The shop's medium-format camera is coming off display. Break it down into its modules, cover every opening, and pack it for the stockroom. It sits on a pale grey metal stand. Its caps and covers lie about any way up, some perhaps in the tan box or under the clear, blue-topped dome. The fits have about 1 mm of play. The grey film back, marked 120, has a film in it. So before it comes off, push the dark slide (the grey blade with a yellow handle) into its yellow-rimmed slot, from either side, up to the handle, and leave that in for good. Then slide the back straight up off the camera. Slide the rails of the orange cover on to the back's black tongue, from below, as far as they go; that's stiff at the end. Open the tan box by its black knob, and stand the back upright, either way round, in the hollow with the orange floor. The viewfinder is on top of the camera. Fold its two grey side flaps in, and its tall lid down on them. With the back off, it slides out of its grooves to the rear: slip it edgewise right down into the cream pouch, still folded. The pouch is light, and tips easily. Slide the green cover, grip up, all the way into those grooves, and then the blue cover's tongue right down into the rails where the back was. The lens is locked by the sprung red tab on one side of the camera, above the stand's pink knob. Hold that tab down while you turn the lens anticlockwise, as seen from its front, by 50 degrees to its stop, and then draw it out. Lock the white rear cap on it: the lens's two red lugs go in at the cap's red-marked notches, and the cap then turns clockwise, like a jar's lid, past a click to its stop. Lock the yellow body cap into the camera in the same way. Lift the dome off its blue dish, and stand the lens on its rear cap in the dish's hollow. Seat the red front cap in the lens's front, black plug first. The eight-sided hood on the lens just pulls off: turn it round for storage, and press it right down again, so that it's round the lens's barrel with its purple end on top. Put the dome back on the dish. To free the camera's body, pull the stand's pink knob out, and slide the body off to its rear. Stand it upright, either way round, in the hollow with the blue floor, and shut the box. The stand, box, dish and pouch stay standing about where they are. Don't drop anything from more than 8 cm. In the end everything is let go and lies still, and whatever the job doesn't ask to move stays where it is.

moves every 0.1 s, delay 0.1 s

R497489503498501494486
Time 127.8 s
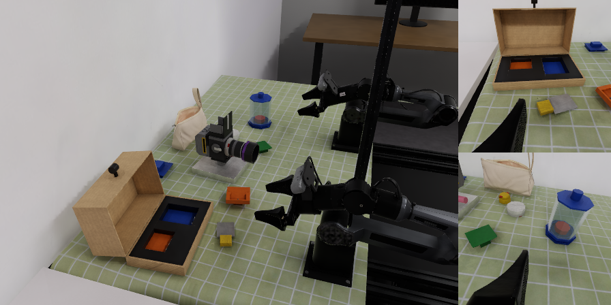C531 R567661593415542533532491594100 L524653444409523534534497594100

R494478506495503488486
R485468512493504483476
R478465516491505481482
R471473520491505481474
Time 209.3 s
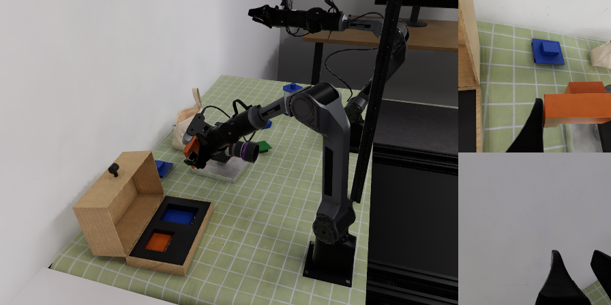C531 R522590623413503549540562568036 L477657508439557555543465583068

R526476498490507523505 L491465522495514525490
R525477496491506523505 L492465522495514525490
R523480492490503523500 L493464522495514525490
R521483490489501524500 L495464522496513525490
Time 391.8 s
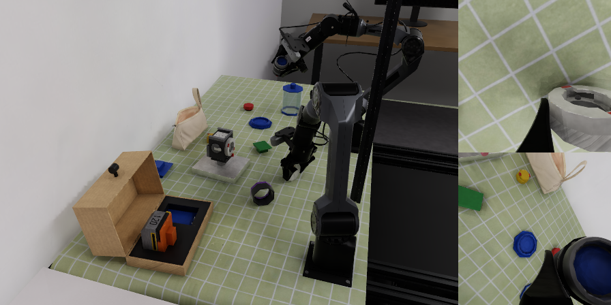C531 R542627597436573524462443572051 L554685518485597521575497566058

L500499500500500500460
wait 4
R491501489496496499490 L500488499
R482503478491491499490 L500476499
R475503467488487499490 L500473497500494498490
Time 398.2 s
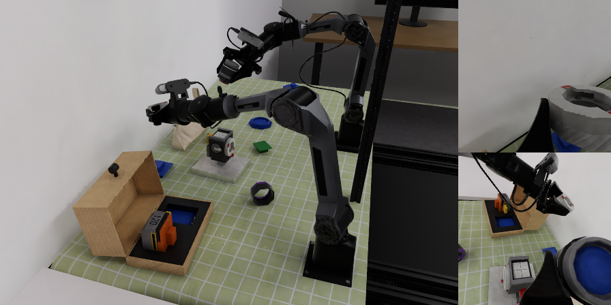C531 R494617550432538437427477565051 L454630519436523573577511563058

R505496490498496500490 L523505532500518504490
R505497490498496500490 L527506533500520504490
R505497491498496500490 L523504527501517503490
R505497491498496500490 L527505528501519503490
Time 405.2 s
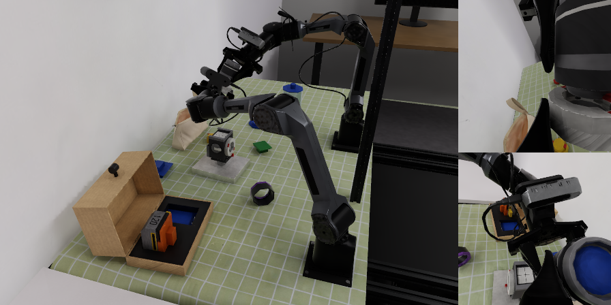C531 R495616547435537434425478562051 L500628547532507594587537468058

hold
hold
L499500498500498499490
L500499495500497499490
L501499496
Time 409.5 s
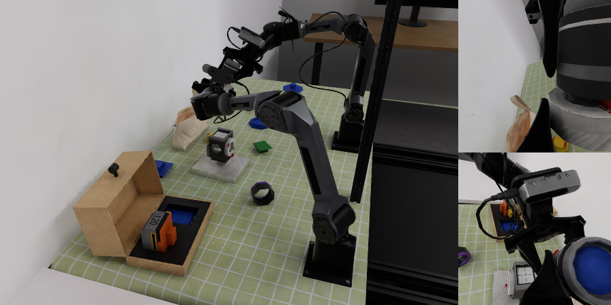C531 R495616547435537434425478562051 L500626547526508596589536473058

L500505498
L499507498
L499509498
L497511498501501499490
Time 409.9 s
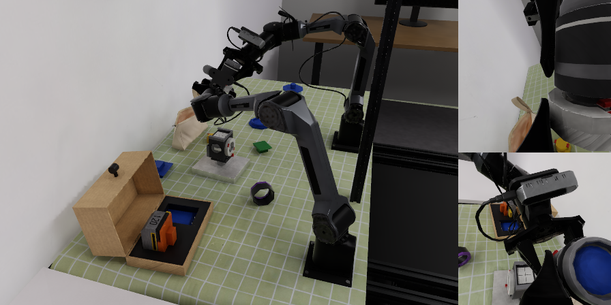C531 R495616547435537434425478562051 L500626547526506596589538473058

L497511498
L498508498
L500505498
L501504499
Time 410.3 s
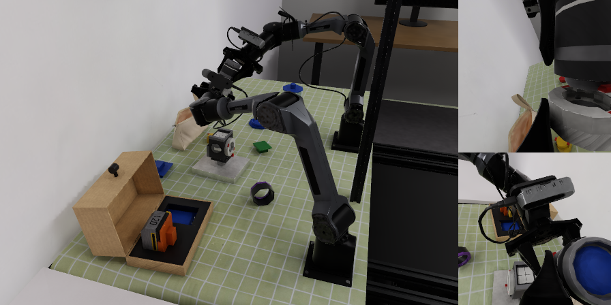C531 R495616547435537434425478562051 L499628546526506596589538474058

L501503499
L501503499
L501503499
L501503499
L501503499
L501503499
L501503499
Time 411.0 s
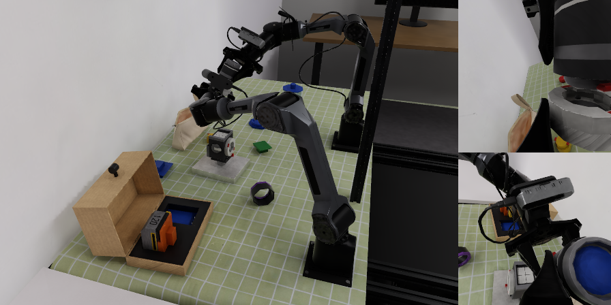C531 R495616547435537434425478562051 L499628546527505596589538473058

L500502500
hold
hold
hold
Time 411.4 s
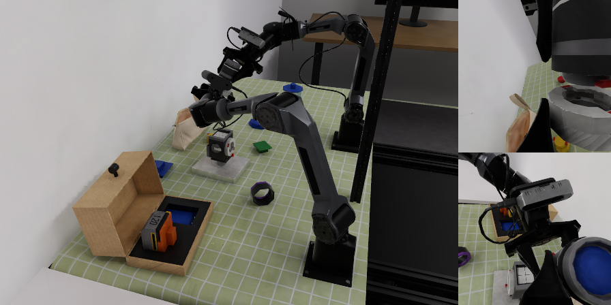C531 R495616547435537434425478562051 L500629546527505596589537473058

hold
L500497500
L501495501
L502493501
L503491502
L503492502
L502493501
L501494500
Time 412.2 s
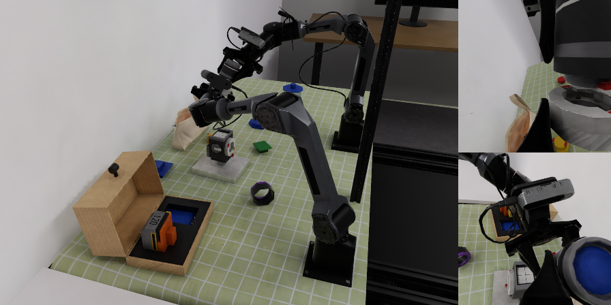C531 R495616547435537434425478562051 L499629546527505596589536473058

L501494500
L502494501
L502494501
L502495501
L502495501
L502495500
L502495500
L502495500
L502495500
L502495500
L501496501
L501498501
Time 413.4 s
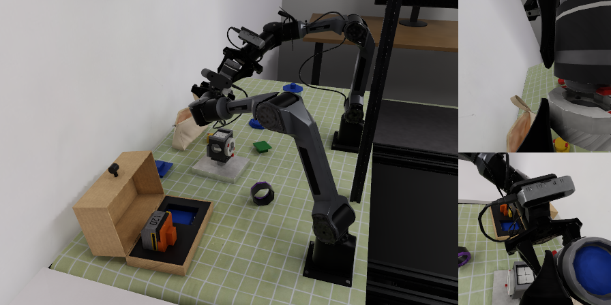C531 R495616547435537434425478562051 L500627546527505596589537473058

hold
hold
L501499502499499501490
L502498502
L503497503
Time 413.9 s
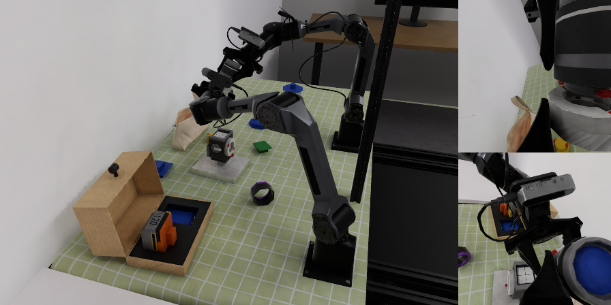C531 R495616547435537434425478562051 L500627546527505596589537473058

L503496503
L503496502
L502495502
L502495502
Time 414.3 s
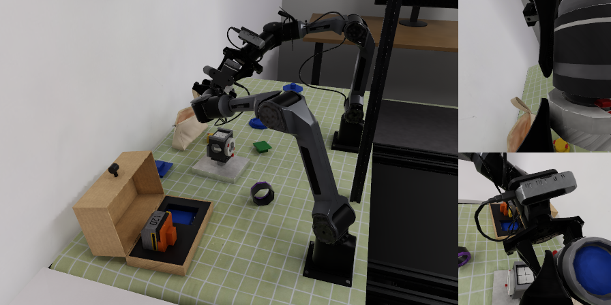C531 R495616547435537434425478562051 L501626546527506596589537473058

L503494502
L503493502
L504493502
L505491503
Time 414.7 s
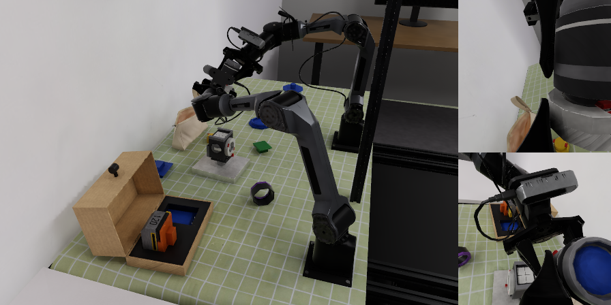C531 R495616547435537434425478562051 L501626547526507596589537473058

L506489503
L506488503
L507486503
L507486503503501501490
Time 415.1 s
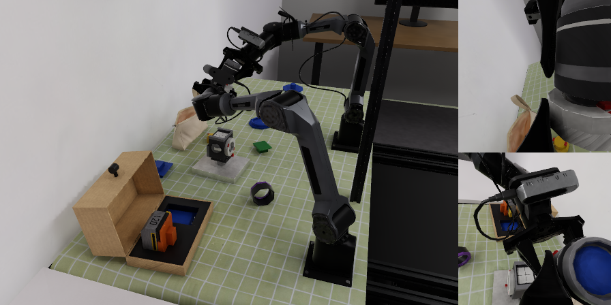C531 R495616547435537434425478562051 L500626547525508596589536474058

L507487503503501501490
L507487503503501501490
L507487503503501501490
L508487503503502501490
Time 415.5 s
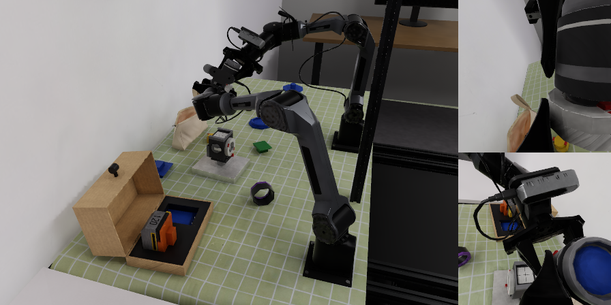C531 R495616547435537434425478562051 L500626547525508597590536474058

L508487503503502501490
L508487503503502501490
L507487503503502501490
L505491502503502501490
L503496501503502501490
L501499500503502501490
L500502500503502501490
L499504499503502500490
L499504499
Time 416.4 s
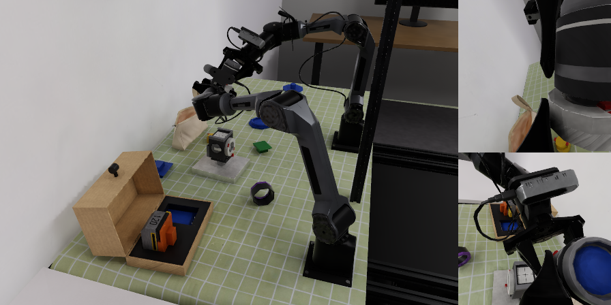C531 R495616547435537434425478562051 L500626547525508596589538474058

L499506499
L498509499
L496511498
L495512498
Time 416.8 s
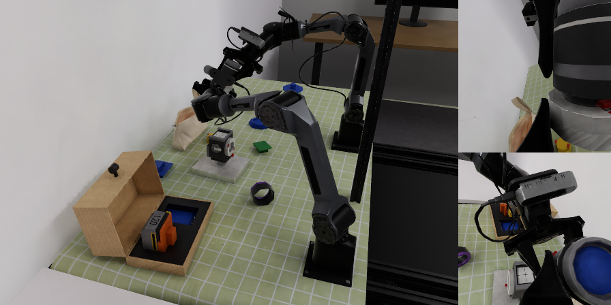C531 R495616547435537434425478562051 L500626547526506596588539473058

L496510498
L497507498
L498505499
L498505499
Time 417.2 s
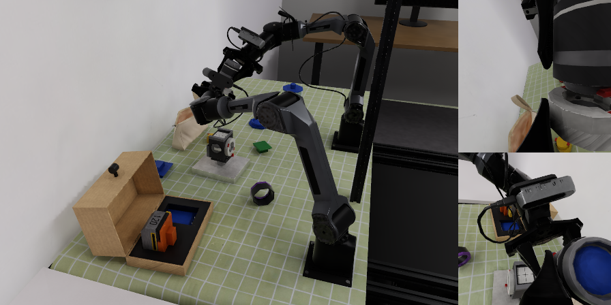C531 R495616547435537434425478562051 L500628547527506596588539473058

L498505499
L498505499
L498505499
L498505499
L499504499
L499503499
hold
